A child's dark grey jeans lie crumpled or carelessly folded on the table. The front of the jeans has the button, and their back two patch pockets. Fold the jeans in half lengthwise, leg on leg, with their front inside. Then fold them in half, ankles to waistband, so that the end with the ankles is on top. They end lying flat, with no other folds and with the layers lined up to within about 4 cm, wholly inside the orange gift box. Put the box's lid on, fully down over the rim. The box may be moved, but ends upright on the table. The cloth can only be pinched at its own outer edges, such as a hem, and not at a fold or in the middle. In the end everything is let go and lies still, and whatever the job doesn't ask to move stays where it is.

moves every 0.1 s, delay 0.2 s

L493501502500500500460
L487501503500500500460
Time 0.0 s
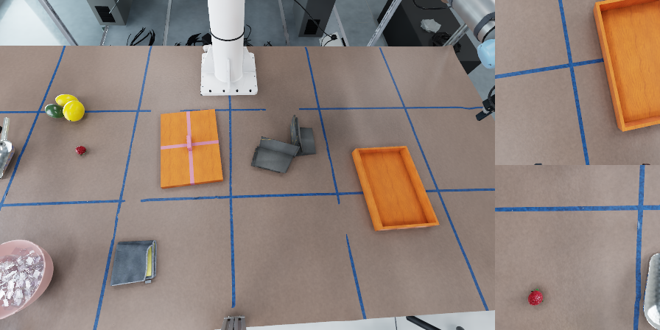C565 R317653340512599505401512496088 L694640355495600495401496512087

L468503507500500500460
L452504510
L430506515501500499460
L413507519501500499472
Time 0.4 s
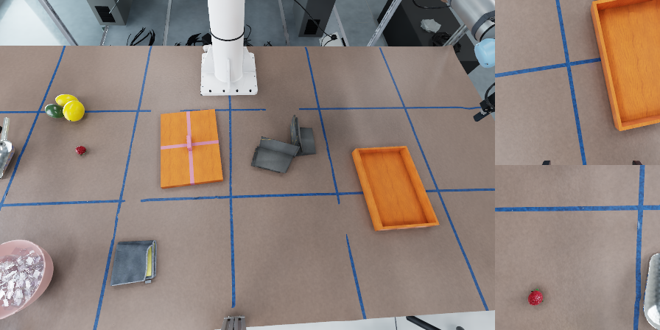C565 R317653340512599505401512496088 L691641356495600495401496512067

L400508523501500499485
L392509525501500499485
L387510526
L385510527501500499500
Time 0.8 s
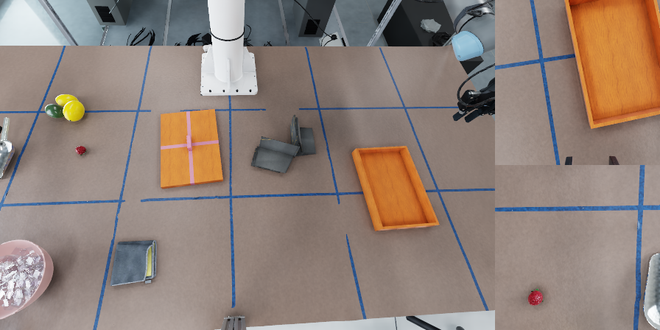C565 R317653340512599505401512496088 L672642360496600496401497512034

L384510527
L383509527501500499500
L383509527
L383509527501500499500
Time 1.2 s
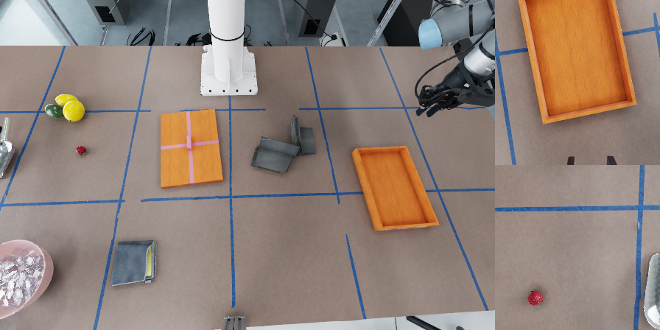C565 R317653340512599505401512496088 L645645366497600497401498512032

L383509527
L383510528501500499500
L383510528
L384509528501500499500
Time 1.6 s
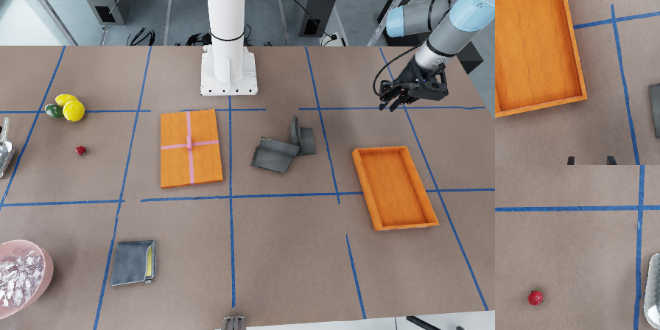C565 R317653340512599505401512496088 L617648372498600498401499512032

L393508525
L403507523501500499500
L423506519
L440504515
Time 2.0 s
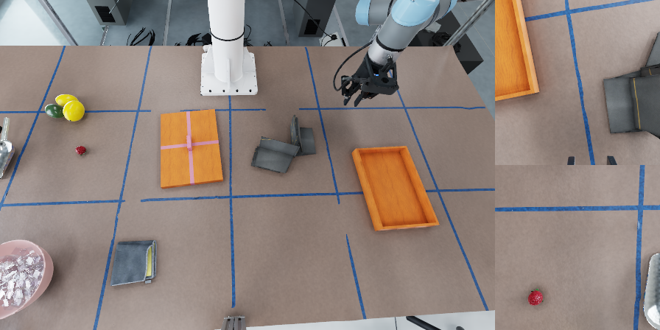C565 R317653340512599505401512496088 L590650378499600499401499512032

L461502510
L476501506
L487500503
L493500502
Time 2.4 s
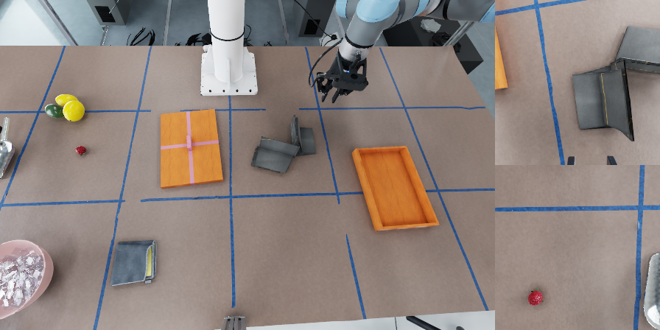C565 R317653340512599505401512496088 L574651382500600500401500512032

L497500501
hold
hold
hold
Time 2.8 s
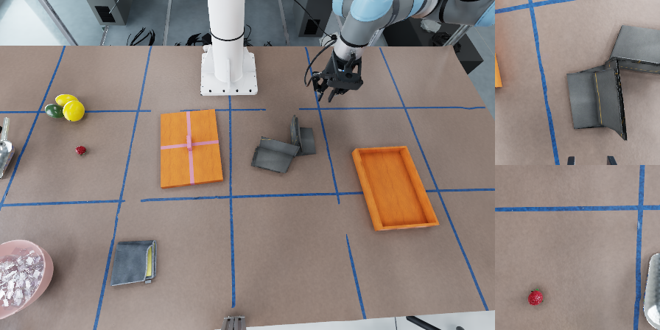C565 R317653340512599505401512496088 L572652382500600500401500512032

hold
L501503500501496500500
L501506500501492500500
L501515501501481500500
L502523502500472500500
L502535504500459500500
L503543505500448500500
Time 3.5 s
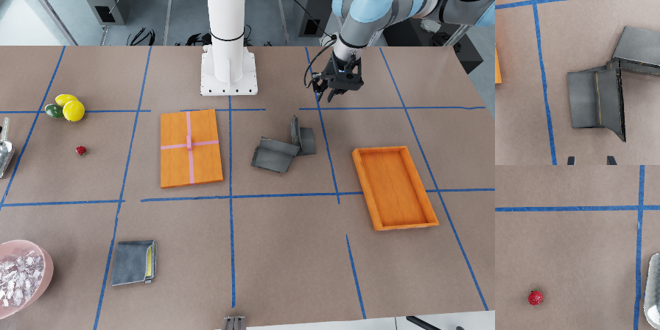C565 R317653340512599505401512496088 L572653382500600500400500505032

L503550505500440500500
L503554506500435500500
L503556506501432500500
L503557506501431500500
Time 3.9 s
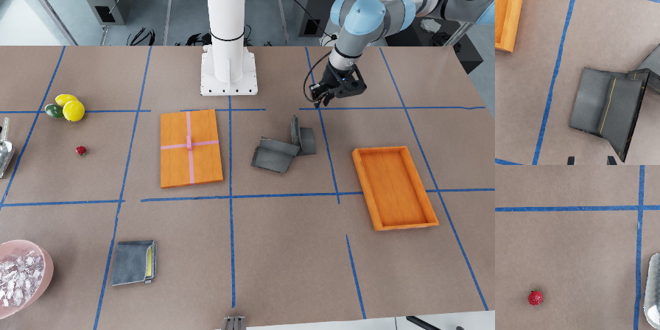C565 R317653340512599505401512496088 L572662383499600500406499467032

L504557506501431500500
L504557506500431500500
L504552506500437500500
L503548505500442500500
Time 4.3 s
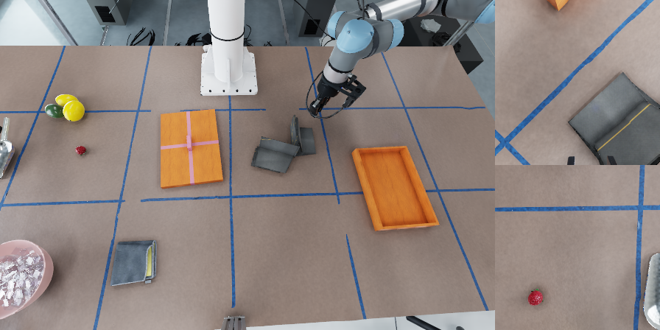C565 R317653340512599505401512496088 L572675385499600500439500421032

L503538504500454500500
L503530503500465500500
L502520502501477500500
L502513501501486499500
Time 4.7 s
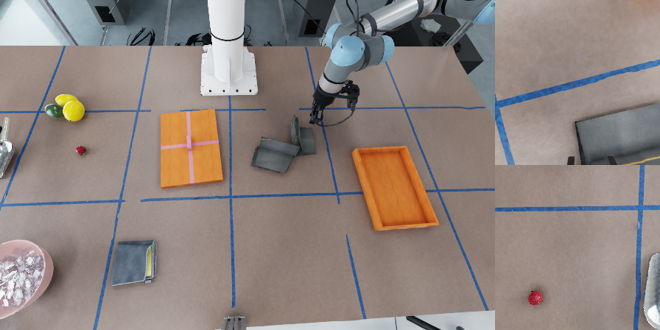C565 R317653340512599505401512496088 L573686386499600500483499402032

L502507501501493499500
L501504501500497500500
L501502501
L501502500
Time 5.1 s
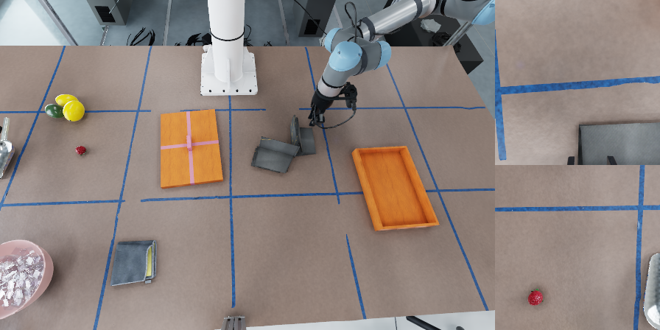C565 R317653340512599505401512496088 L573690386500600500497500400032

hold
hold
hold
hold
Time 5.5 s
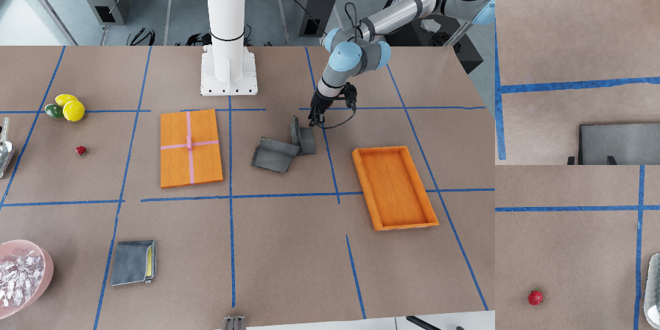C565 R317653340512599505401512496088 L573690386499600500498500400032

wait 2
L499504501500499499500
L499509502
L499520504
L498530506
L498532505501499500500
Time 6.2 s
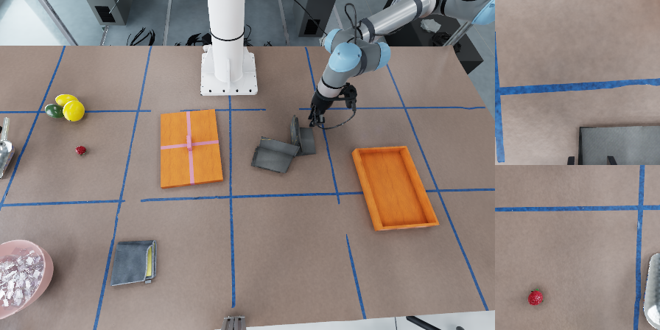C565 R317653340512599505401512496088 L574691387500600500498500400032

L498532505
L498526503
L498519502
L498512501
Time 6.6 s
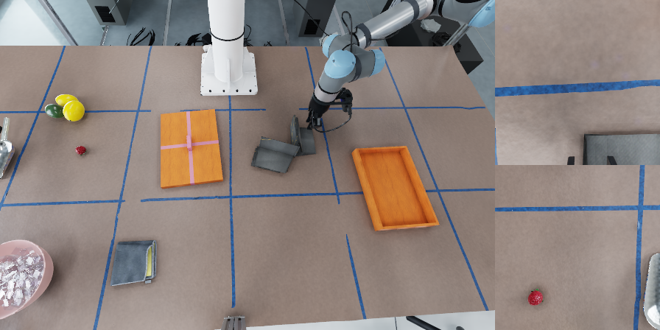C565 R317653340512599505401512496088 L574698388500600500499500400032

L498507501
L498504500
L498502500
hold
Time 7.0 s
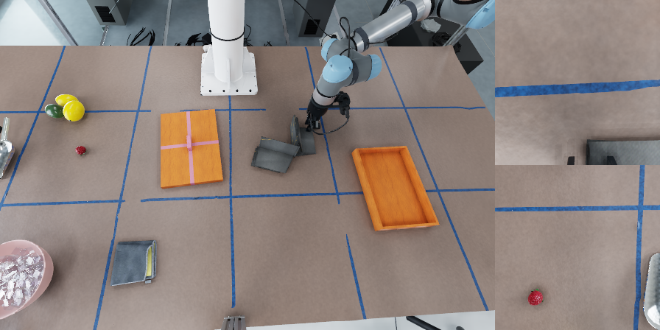C565 R317653340512599505401512496088 L573702388500600501499501400032

hold
hold
L499501500
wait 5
L501502500
L501503500
L501503500
L500504500
L500504500
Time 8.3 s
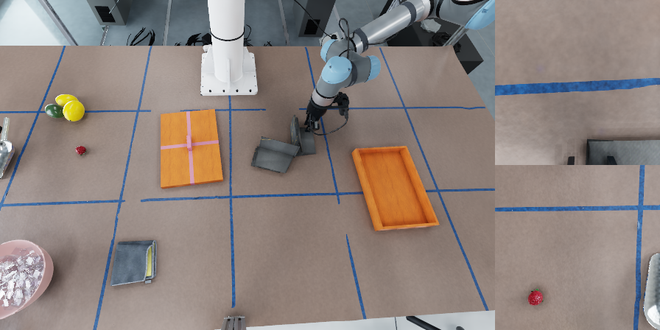C565 R317653340512599505401512496088 L573703388500600501500501400032

L500504500
L500500500
L500500500
L501499500
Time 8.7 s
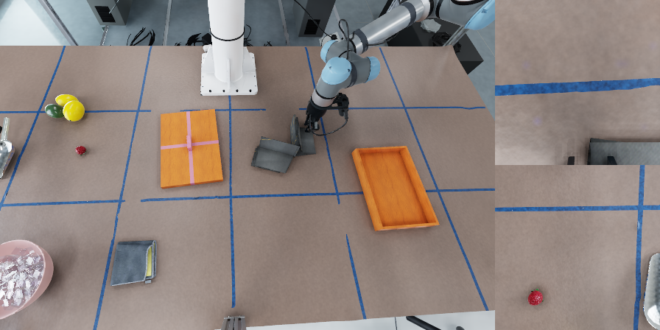C565 R317653340512599505401512496088 L573704388500600500500500400032

L501498501
L501497501
L501496500
L501496500
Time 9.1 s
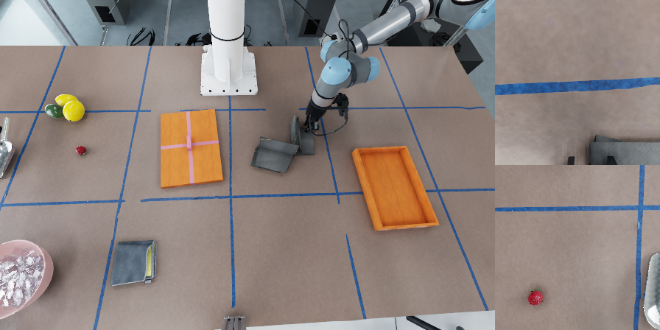C565 R317653340512599505401512496088 L573704388500600500500500400032

L501497500
L501498500500500500468
L501498499500500500468
L501498499500500500468
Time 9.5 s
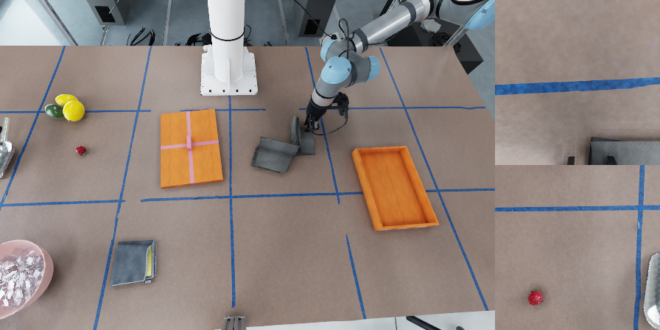C565 R317653340512599505401512496088 L573703388500600501499501400032

hold
L500499499500500500481
L500500500500500500488
L500500500500500500488
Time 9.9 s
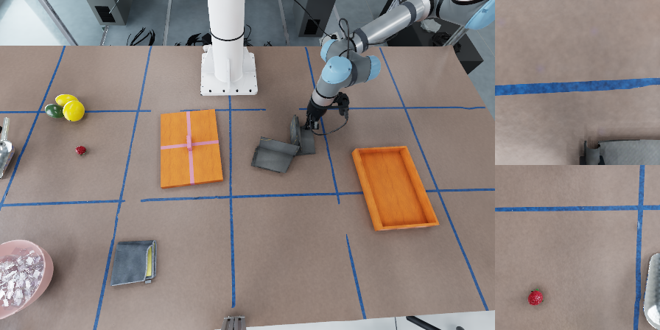C565 R317653340512599505401512496088 L573703388500600501499501400012

L500500500500500500488
L500500502
L501500503
L503500508500503500490
L504500512499505500490
L506500518499508500490
L508500523499510500490
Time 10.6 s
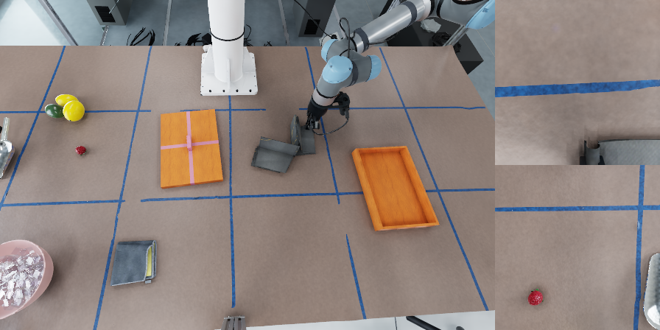C565 R317653340512599505401512496088 L574702388500600501499501400012

L511500528500513500490
L513500531500515500490
L515500534500517500490
L515500535500518500490
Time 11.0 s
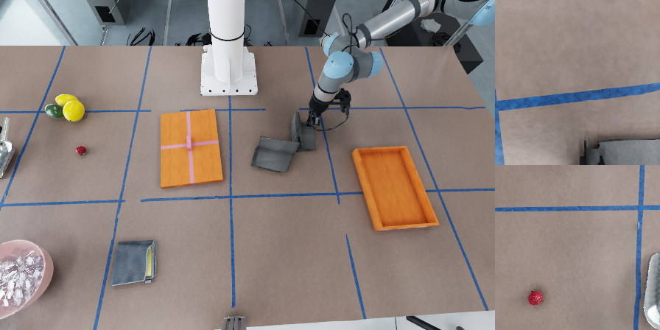C565 R317653340512599505401512496088 L576702393500600500491500400012

L515500535500518500490
L514500534500518500490
L512500530500516500490
L510500526500514501490
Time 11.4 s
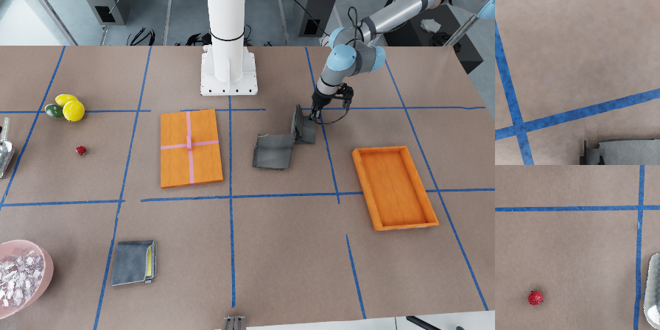C565 R317653340512599505401512496088 L579702401500600500477500403012

L508500520500511501490
L506500515500508501490
L503500510500505500490
L502500507500503500490
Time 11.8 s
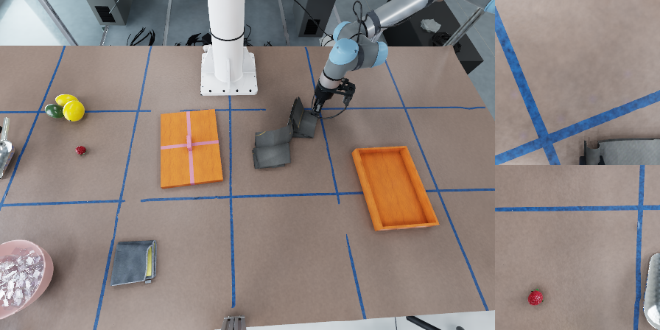C565 R317653340512599505401512496088 L582702407500600500466500406012

L500501504
L500501503
L500501502
hold
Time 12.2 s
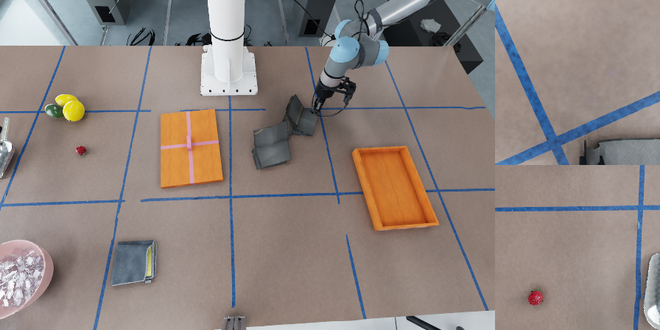C565 R317653340512599505401512496088 L583702409500600500463500407012

hold
hold
hold
hold
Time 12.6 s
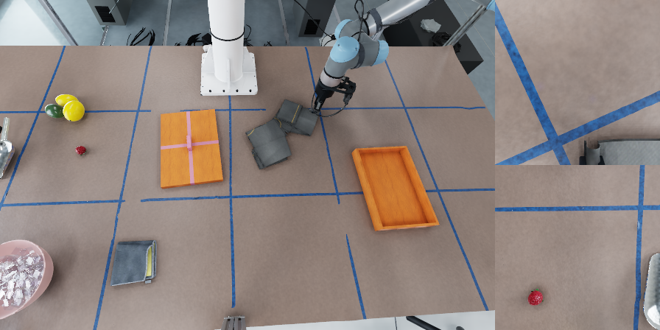C565 R317653340512599505401512496088 L583702409500600500463500407012

hold
hold
hold
hold
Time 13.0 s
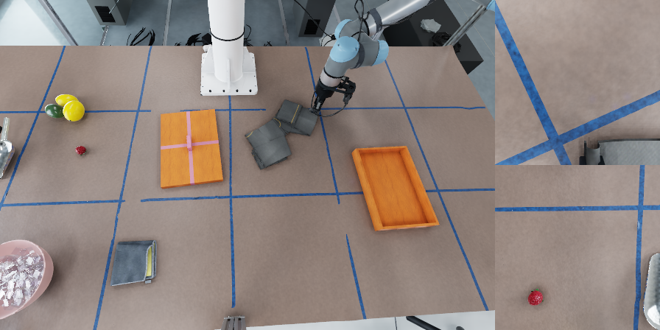C565 R317653340512599505401512496088 L583702409500600500462500407012

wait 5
L502500498500502500490
L503500495500504500490
L508500490500508500490
L512499485500512500490
L517499477500519500490
L522499470500524500490
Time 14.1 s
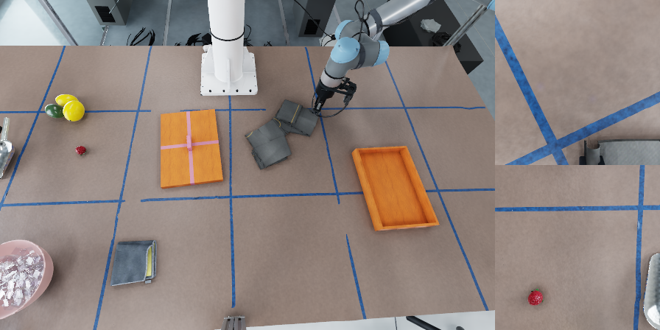C565 R317653340512599505401512496088 L584702408500600500460500408012

L527500460500530500490
L530500453500535500490
L531499445500539500490
L531499440500542500490
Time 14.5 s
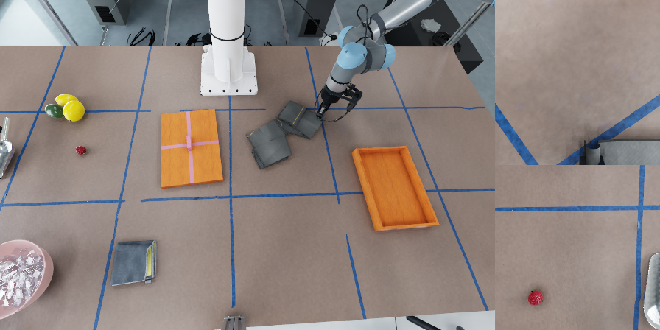C565 R317653340512599505401512496088 L589702402500600500444500417012

L528499435500544500490
L526499431500545500490
L522499428500545500490
L518499426500545500490
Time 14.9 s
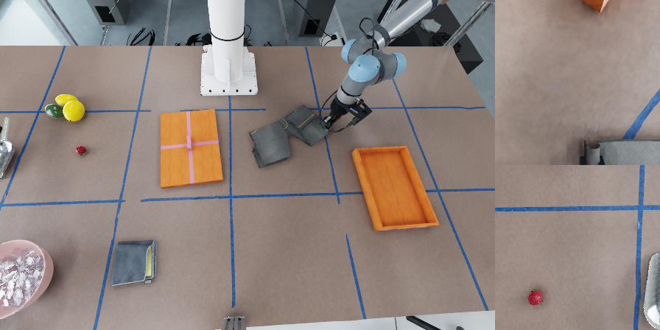C565 R317653340512599505401512496088 L596702388500600500419500441012

L513499423500545500490
L508499422500545500490
L503499420500545500490
L498499419500545500490
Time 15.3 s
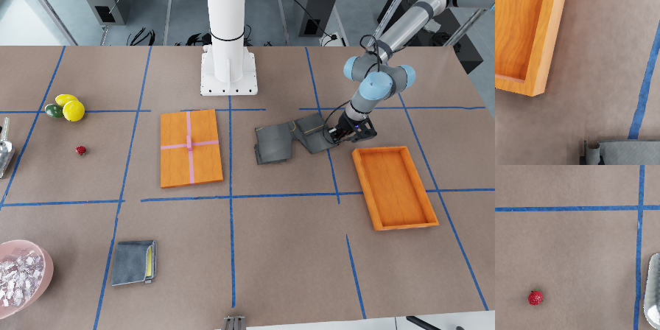C565 R317653340512599505401512496088 L601703371501600500403501475012

L492498419500546500490
L486498419500546500490
L479498420500546500490
L472498422500545500490
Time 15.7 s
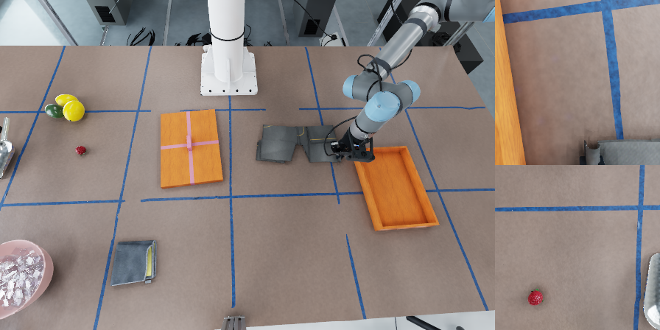C565 R317653340512599505401512496088 L601703352501600500401501512012

L464498425500545500490
L457498429500544500490
L448498434500544500490
L441498440500543500490
